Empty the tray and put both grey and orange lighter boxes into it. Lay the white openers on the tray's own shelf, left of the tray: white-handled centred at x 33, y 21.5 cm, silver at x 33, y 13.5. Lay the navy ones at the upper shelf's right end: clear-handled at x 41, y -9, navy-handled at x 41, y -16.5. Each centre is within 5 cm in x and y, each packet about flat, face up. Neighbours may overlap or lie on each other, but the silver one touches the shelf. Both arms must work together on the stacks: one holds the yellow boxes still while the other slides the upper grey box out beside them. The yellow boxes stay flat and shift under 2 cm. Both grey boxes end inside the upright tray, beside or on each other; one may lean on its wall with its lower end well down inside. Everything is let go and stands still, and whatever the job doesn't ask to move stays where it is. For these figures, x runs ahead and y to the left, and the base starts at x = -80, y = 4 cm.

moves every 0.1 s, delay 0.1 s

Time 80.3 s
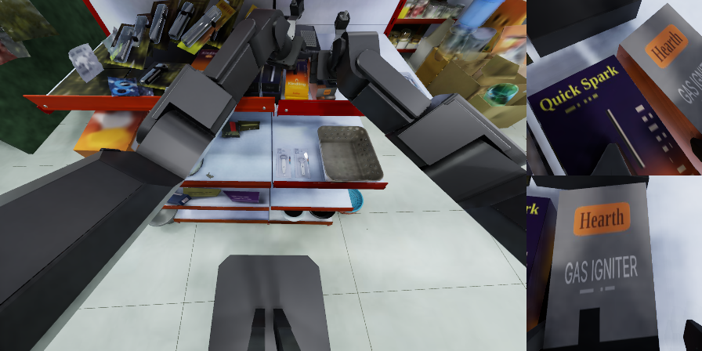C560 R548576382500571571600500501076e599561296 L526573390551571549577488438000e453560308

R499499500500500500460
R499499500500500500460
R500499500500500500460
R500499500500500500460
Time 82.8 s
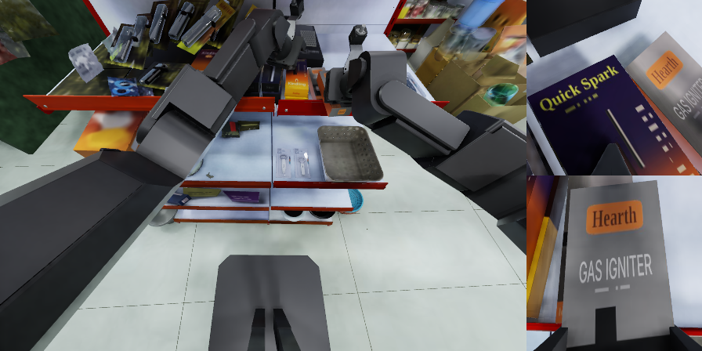C560 R550575359499571570600500501050e612560287 L526573390551571549577488438000e453560308

R513497486505498501490
R525495471509497501490
R540501451510496501490
R543500446512495501490
R541507444511496502490
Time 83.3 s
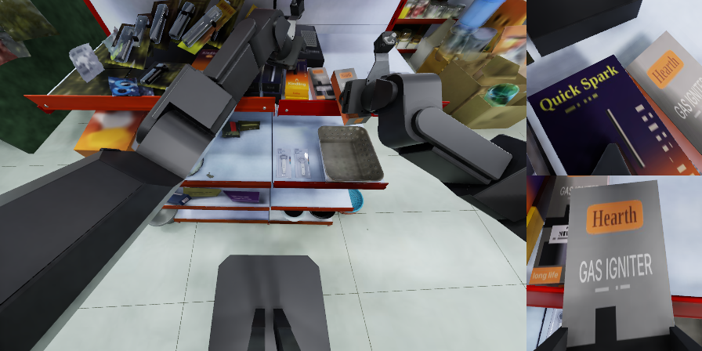C560 R560573348496558581600500506050e622562273 L526573390551571549577488438000e453560308

R540516448510497501490
R531541462504499501490
R526557476500503500490
R517568491497505500490
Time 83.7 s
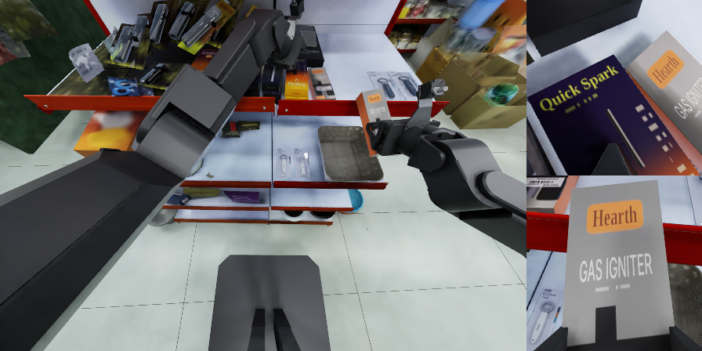C560 R573578332492545589600499510050e636561247 L526573390550571549577488438000e453560308

R515575498494506500490
R512578502493507500490e481535484
R512579502493507500490e479535486
R513575513493507500490
